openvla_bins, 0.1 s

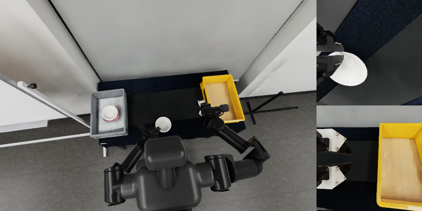R 317 5 1365, -5 -13 99, 14 98 13, 26. L 5 208 1442, 28 -1 96, 53 -83 -16, 9. Camera 1477, -2 -35 -94

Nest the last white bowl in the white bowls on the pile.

128 128 128 128 128 128 80 125 124 113 128 128 128 16
